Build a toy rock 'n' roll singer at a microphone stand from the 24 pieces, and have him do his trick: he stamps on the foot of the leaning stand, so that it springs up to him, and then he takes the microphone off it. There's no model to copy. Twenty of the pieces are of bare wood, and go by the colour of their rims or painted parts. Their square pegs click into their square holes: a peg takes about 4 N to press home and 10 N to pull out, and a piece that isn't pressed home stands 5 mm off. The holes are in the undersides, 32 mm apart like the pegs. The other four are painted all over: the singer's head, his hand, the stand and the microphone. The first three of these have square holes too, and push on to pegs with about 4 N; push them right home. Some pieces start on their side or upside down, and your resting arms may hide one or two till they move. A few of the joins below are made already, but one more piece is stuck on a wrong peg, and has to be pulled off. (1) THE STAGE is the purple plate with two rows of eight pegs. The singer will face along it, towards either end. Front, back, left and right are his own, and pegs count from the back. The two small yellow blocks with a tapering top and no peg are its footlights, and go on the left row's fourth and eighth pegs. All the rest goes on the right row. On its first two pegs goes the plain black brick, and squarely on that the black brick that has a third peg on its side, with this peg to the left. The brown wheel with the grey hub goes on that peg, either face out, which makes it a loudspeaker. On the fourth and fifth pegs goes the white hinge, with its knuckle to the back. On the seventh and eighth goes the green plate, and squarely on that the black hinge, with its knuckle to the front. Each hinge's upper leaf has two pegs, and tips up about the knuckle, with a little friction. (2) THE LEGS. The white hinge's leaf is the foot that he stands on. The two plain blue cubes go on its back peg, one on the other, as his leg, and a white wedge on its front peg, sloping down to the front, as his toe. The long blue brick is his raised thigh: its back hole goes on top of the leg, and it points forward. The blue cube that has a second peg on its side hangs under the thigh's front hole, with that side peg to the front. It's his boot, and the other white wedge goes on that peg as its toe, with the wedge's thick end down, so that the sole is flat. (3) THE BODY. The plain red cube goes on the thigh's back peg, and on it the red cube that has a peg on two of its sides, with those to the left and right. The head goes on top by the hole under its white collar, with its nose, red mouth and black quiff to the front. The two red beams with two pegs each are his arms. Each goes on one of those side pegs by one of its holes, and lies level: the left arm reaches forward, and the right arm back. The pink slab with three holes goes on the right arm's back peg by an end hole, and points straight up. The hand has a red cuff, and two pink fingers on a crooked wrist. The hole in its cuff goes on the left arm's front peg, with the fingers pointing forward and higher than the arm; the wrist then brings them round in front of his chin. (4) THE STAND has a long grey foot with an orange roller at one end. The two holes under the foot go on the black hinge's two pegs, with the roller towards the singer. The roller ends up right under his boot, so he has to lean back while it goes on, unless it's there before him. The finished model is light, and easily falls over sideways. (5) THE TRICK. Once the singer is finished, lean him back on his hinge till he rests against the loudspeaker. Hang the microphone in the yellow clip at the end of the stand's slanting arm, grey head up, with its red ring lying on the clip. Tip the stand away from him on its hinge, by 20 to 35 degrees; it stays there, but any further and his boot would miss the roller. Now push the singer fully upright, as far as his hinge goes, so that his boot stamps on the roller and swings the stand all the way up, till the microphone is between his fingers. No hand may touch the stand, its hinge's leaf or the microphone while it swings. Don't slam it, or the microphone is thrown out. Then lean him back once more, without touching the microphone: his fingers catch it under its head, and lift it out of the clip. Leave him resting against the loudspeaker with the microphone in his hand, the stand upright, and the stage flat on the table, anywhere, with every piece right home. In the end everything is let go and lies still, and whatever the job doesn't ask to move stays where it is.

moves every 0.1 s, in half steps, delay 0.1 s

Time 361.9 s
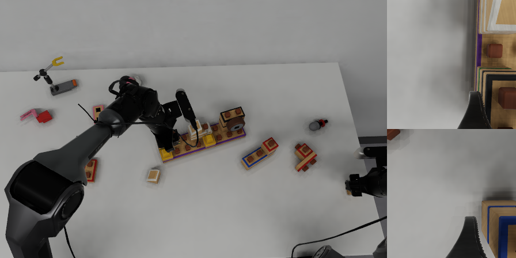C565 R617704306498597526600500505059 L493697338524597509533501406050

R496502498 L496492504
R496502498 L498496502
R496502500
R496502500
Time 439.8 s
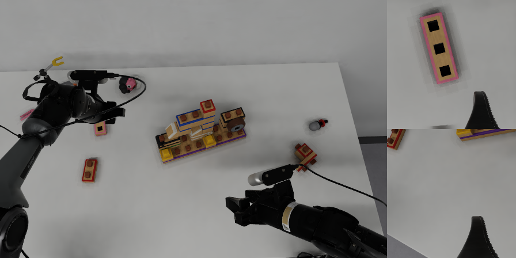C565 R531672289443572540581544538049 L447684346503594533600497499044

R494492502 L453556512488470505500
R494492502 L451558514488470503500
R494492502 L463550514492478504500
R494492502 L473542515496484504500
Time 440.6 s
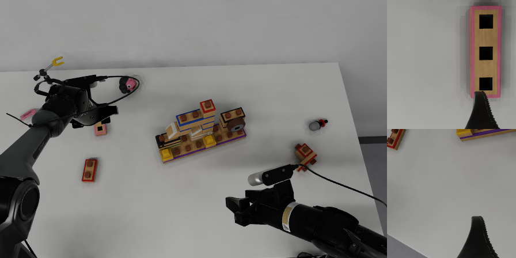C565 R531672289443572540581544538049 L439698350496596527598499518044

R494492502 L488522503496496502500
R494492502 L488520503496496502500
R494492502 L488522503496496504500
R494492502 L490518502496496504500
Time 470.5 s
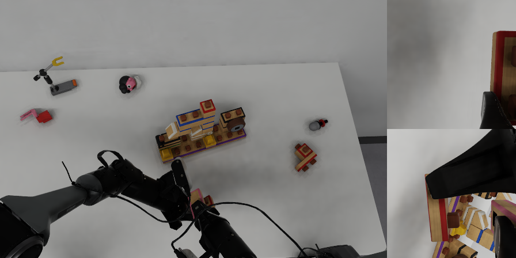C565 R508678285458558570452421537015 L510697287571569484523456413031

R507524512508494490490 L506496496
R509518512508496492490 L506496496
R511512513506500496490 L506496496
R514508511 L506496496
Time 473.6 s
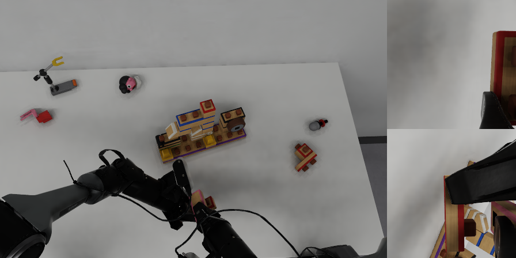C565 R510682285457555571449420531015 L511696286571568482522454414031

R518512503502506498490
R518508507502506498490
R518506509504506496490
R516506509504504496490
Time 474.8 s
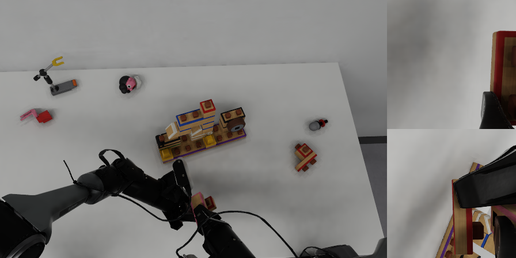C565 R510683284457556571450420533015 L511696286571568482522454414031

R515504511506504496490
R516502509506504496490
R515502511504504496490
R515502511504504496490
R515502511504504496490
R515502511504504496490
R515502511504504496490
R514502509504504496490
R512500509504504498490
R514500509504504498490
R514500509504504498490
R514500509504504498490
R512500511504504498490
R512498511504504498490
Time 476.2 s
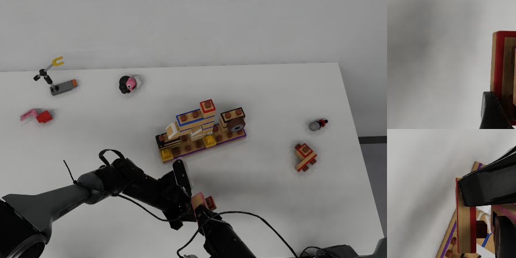C565 R511684284457556571449420532015 L511696286571568482522454414031

R510498508
R508498506
R508498504
R506498504
R506498506
R508498506
R508498506
R506498506
R506498506
R506498504
R506498504
R506498504
R506498506
R512500507502504500490
R516502509502506502490
R518500509502506502490
R517496511502506504490
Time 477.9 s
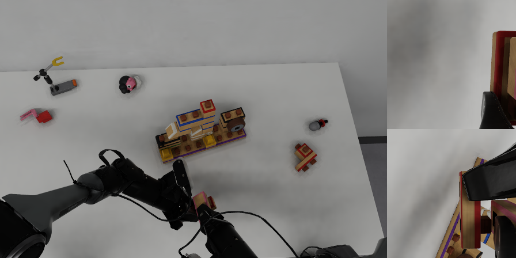C565 R512685285459556572449420532015 L511696286571568482522454414031

R514500509504506502490
R512504505
R510506504
R510508502
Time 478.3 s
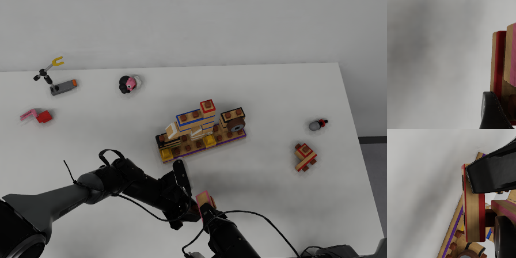C565 R514685285459555573451419533015 L511696286571568482522454414031

R508508502
R508506502
R504506500500500496490
R500504498500496496490
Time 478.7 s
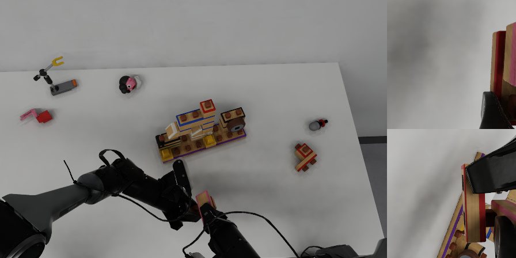C565 R514685285459554573451419532015 L511696286571568482522454414031

hold
R500504498
R500504498
R500504498
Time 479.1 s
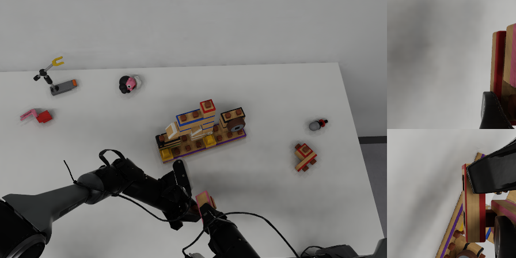C565 R514685285458554573450419531015 L511696286571568482521454414031

R502504498
R502504498
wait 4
R514520497494504496490 L500488510502496496490
R524538493490506494490 L501478518504492494490
R531546489488506493490 L501474520506492494490
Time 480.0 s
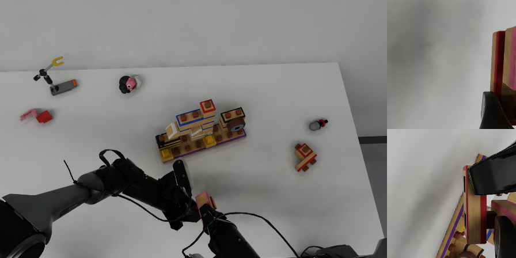C565 R514686284459556572449420532015 L511696286571568482521454414031

R531548489488506491490 L503472524506492494490
R529546489488504491490 L503470526508492492490
R530548491488506491490 L505466530508490490490
R530546491488506489490 L505466530508490490490
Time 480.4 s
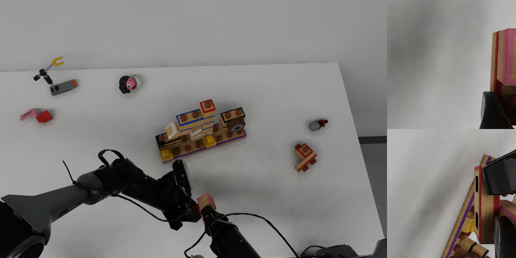C565 R514687284458555572449420532015 L511696286571568482522454414031

R530544491488506489490 L505466530508490492490
R524534495492506492490 L503472524506492494490
R518524497494506496490 L503478518504494494490
R516520499494506496490 L503482514504494496490
R516520499494506496490 L503482514504494496490
R512518497496504496490 L501486512504496496490
R510514498498502498490 L502492508502498498490
R508510498 L502496504
R504504500500502498490 L502500502500500500490
R502500500502500500490 L500504498
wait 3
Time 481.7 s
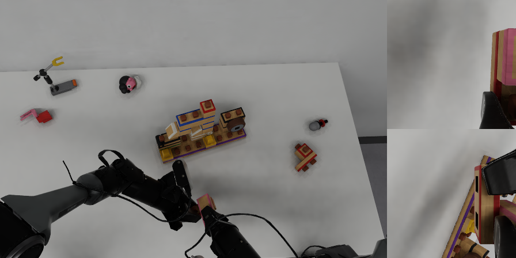C565 R514687284458555572450420532015 L511696286571568481522454414031

hold
hold
hold
hold
hold
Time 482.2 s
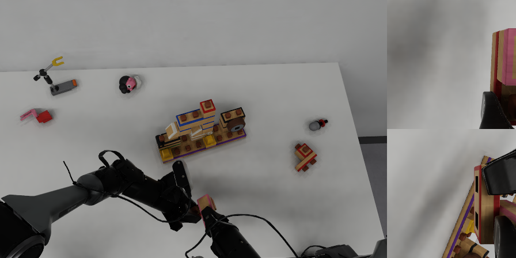C565 R515687284457555572449420532015 L511696286571568481522454414031

R502500500
R500500498
R500500498500500500520
R500500500500500500520
R500500500498500500514
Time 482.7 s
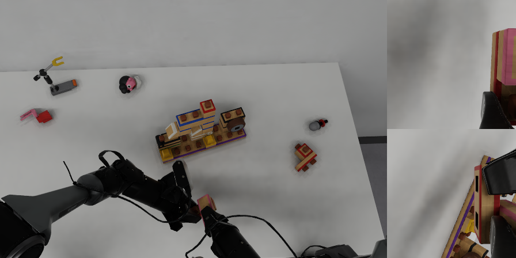C565 R515687283458555572449420531033 L511696286571568482522454414031

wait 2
R496498500
R496498498
R502488492498502504500
R507476488498504506500
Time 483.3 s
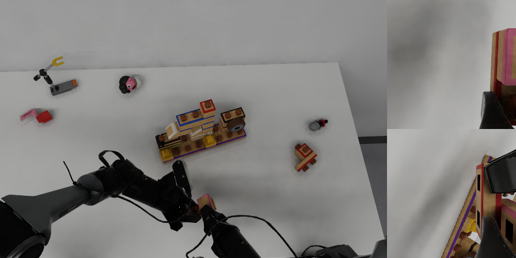C565 R515688283458555572449420532034 L511696286571568482522454414031

R517464473498504504500
R526458461
R543466486494512500500 L496500498500498504490
R559478517490520500500 L492502496500494508490
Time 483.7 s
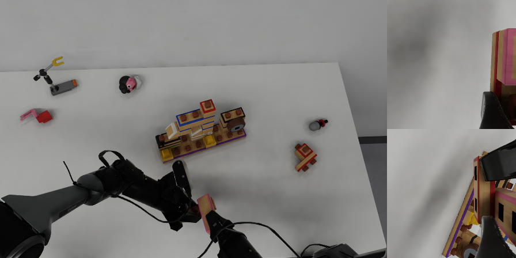C565 R520683279459556572450420533034 L511696286571568482522454414031

R568488537488526499500 L488504495502492510490
R556494535490522500500 L490500496504494508490
R562502535486522497500 L490494498504488510490
R570506533480524499500 L490490498505480514490
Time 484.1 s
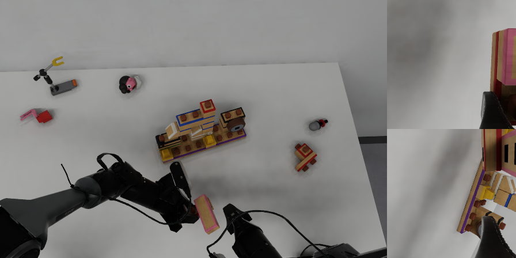C565 R530682284468561573455423545034 L509697285568572485529455416031

R567508529480522499500 L490488500505478516490
R569514521478522499500 L494476510509474512490
R571516517476524501500 L497464516512468509490
R561514513480522501500 L499464518512472505490
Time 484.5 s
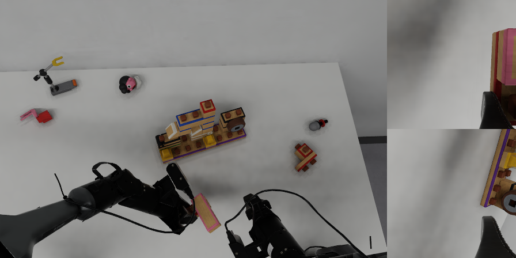C565 R543684289480569570462429559034 L507694286564577497545460420031

R564518507476522503500 L503452520514468499490
R568522501474526503500 L505440524516466493490
R550518498480518503500 L505450520514472493490
R547518490478518505500 L507444522513470487490
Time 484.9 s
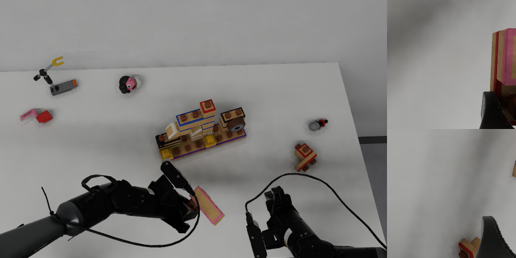C565 R554687290490577563472437573034 L507687289564576512558463427031

R551520486474522509500 L507434518513468483490
R553522481467528510500 L509422516511464475490
R547522474467528514500 L507418514509462470490
R529516471469526521500 L506424508508464468490
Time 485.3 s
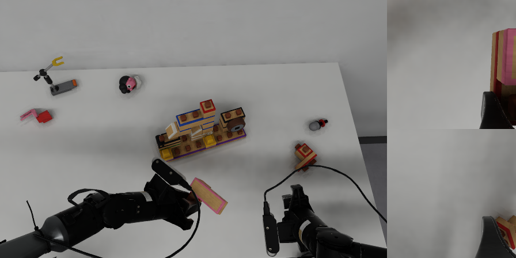C565 R565691288498586551489450586034 L508677290568569527566459437031

R515508475471526523500 L504428504504464464490
R501502480475526527500 L504436498500468462490
R490496490477526529500 L504440494498470458490
R478484507482526533500 L503450484494474458490
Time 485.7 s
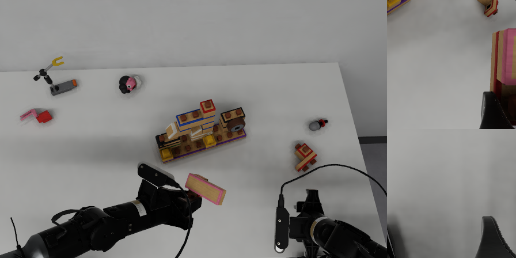C565 R570694283497594534510466594034 L508669289573557538568446451031

R471476521486528535500 L501458478488478457490
R472470543492530536500 L499468470482482455490
R475468559494530536500 L500472466480486455490
R486466581500532534500 L502470458482494453490
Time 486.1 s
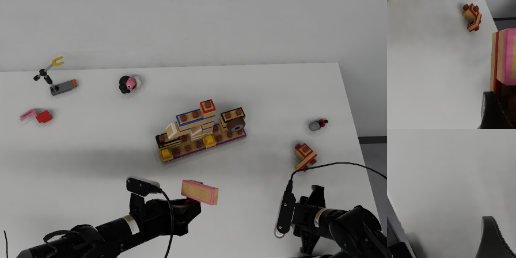C565 R567692285486596525532480593034 L507668284578546542561428467031

R497466596504532534500 L504468454482498453490
R500472578507522524500 L506468468490500465490
R512476579509520518500 L505462470492504468490
R524480583509524516500 L506460468492506468490
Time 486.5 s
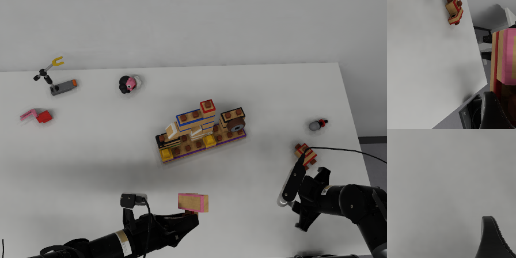C565 R567690296476594525549489587034 L507667278584537539548416476031

R532480588509526516500 L506458464490506467490
R540484590511526517500 L506454464490508467490
R548490588509524514500 L506450466492508468490
R556494591509526514500 L506448464490508465490
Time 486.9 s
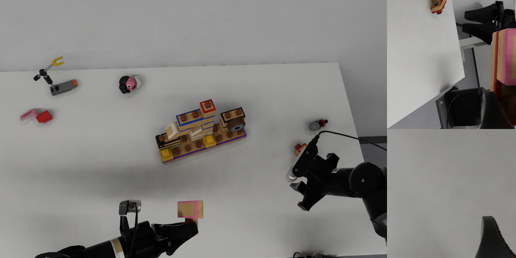C565 R572690307471591529562495578034 L507664272590528534535408484031

R543492568510518508500 L505456474495508474490
R549496564510518506500 L505464486501506480490
R555504563510518506500 L504472492505504486490
R559506563508520506500 L502474494506502490490
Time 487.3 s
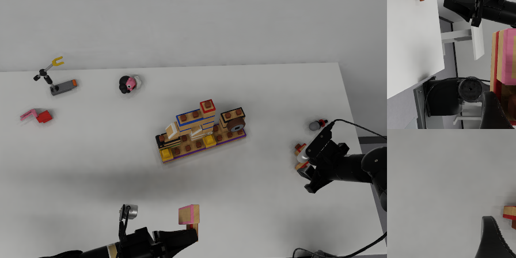C565 R579692316468590531570500571034 L508661269593522531527405487031

R553504559510518504500 L502476496506502492490
R540508550508514502500 L502478498506502492490
R530512543508510500500 L502478498506502492490
R524512537508506500500 L502478496506502492490
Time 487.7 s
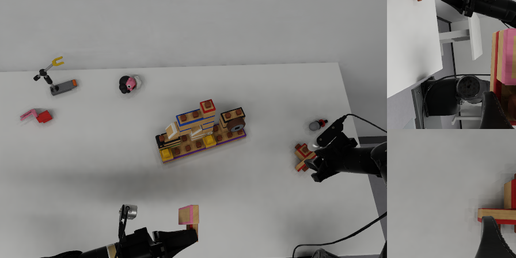C565 R584695321467588534575503566034 L508661269593522531527404487031

R520508533508506498500 L502478496506502492490
R519506531508506498500 L502478498506502492490
R519504531508506498500 L502478498506502492490
R519504529508504498500 L502478498504502492490
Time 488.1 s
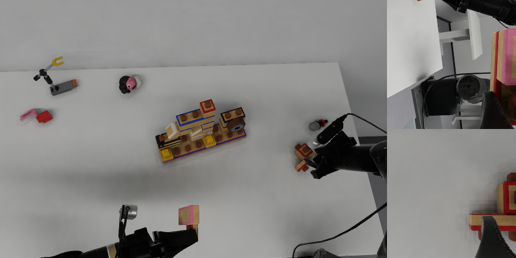C565 R586698324467588535577503564034 L508661269593522531527404487031

R519504529506504498500 L502478496504502492490
R519502527506504496500 L502478498506502492490
R517496525508504496500 L502478498506502492490
R515492521508504496500 L502480498506502492490
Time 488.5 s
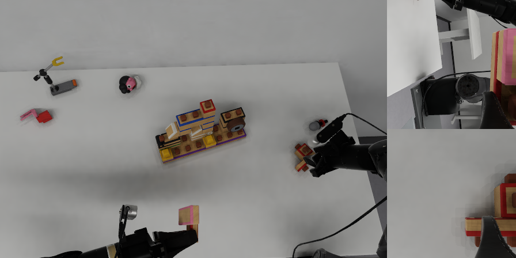C565 R586700325467588535577504563034 L508661269593521531526404487031

R513490521508502496500 L502480498506502492490
R513492519506502496500 L502478498506502492490
R513492517506502496500 L504478498506500492490
R513490517506502496500 L504478500504500492490
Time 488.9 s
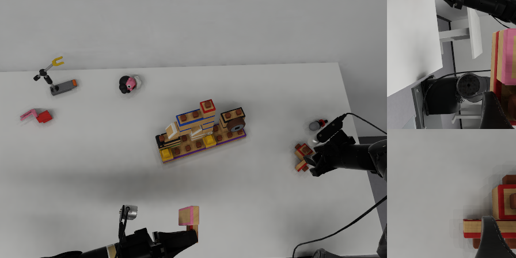C565 R586700325467588535578504563034 L508661269593522531527405487031

R513490517506502496500 L502476500506500492490
R513490519506502496500 L504476500506502492490
R513490519506502496500 L504478498506502492490
R513490517506502496500 L504478498506502492490
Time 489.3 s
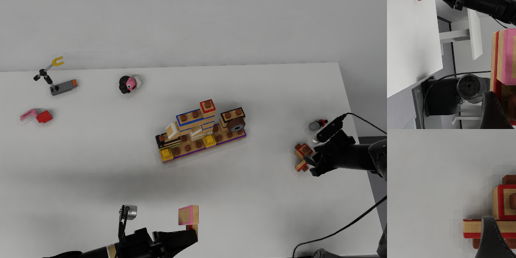C565 R586700326467588535578504563034 L507661269593522531527404487031

R513492517506502496500 L504478498506502492490
R513492517506502496500 L504476498506502492490
R513492517506502496500 L504478498506502492490
R511498527508502496500 L504478498506502492490
R510504533510502494500 L504476498506502492490
R506506534510502494500 L504476498504502492490
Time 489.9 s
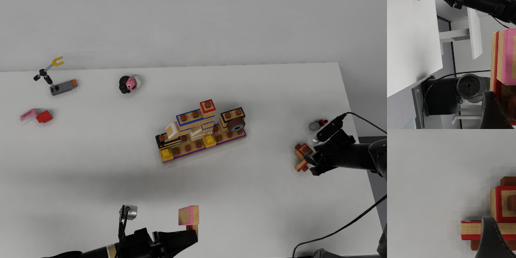C565 R587701327467587536578503563034 L507661269593522531527404487031

R504506532510502494500 L504478498506502492490
R503504528508500496500 L504478498506502492490
R503500520506500496500 L504478498506502492490
R503496514 L504476498506502492490
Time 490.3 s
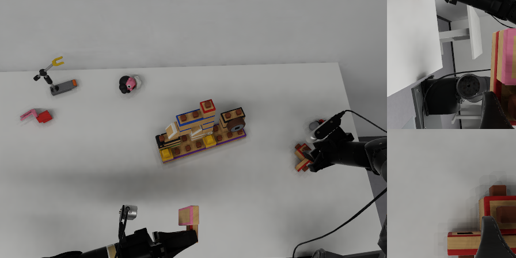C565 R587703330469587539579500562034 L507661269593522531526404487031

R502496508502500498500 L504478498506502492490
R500498502500500500500 L504478498506502492490
R498500496498500502500 L504476498506502492490
R496500496 L504476498506502492490
R496500496 L504478498506502492490
L504478498506502492490
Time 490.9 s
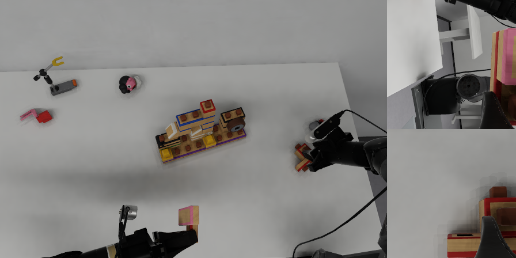C565 R587703330469587539579500562034 L507661269593522531527404487031

L504478498506502492490
L504478498506502492490
L504478498506500492490
L502480500504500492490
L502484500504500496490
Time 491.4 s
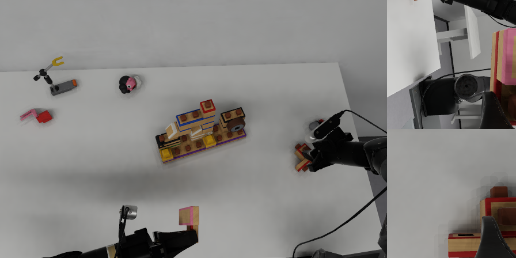C565 R587703330469587539578500562034 L508660269593520531525404486031

L502486500
L502488500
L502488500
L502488498
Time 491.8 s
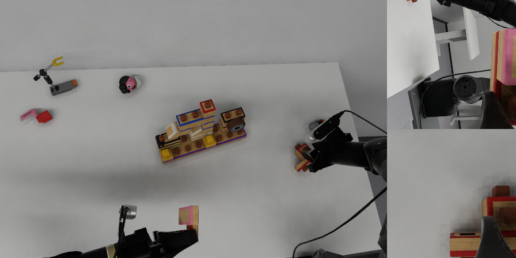C565 R587703330469587538578501562034 L508660269593519531525404485031

L502488500
L502488500
L502488498
L502488498
L502488500
L502490498
L502490498
R500510508 L502490500
R497518512502500498500 L502490498
R497520516 L502490498
R497522516 L502490500
R497520514 L502490498
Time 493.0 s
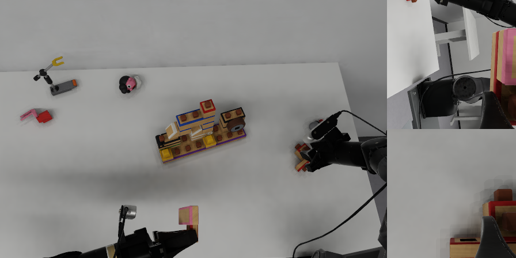C565 R586705331469587538578500562034 L508660269593519531525404485031

R497520512 L502488498
R498520510 L502490500
R500516508 L502490498
R502512506 L502490498
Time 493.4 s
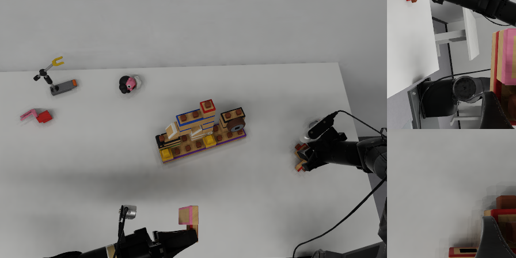C565 R585707332469587539578500562034 L508660269593519531525404485031

R502508504 L502490500
R500506500 L502490498
R498504498498498500500 L502490498
R498504498 L502490500
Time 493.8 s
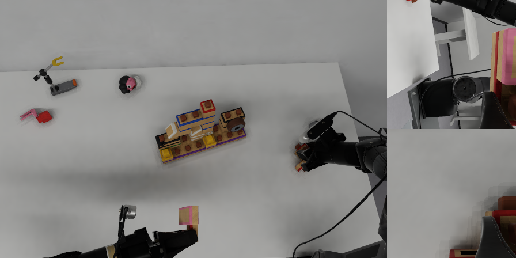C565 R585708332469587539578500562034 L508660269593519531525404485031

L502490498
L502490498
L502490500
L502490498
L502490498
L502490500
L502490498
L502490498
